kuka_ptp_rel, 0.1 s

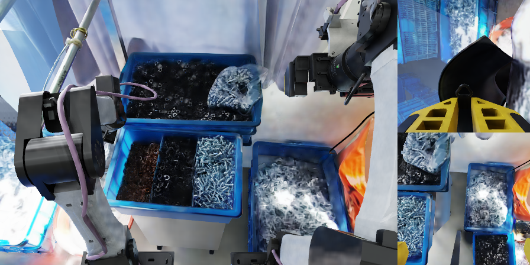R joints -13 76 98 -83 -5 -12, 272 -219 324, 48 -2 -88, 0 -100 2, 94. L joints 9 105 53 -14 -37 21, 350 328 42, 23 65 -73, 3 -75 -66, 11. Camera -87 9 710, 55 0 -83, 0 -100 0

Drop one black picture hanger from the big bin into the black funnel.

L: PTP_REL {A1 -0.05, A2 0.11, A3 0.16, A4 -0.18, A5 -0.09, A6 -0.21}
L: GRIP(6.2)
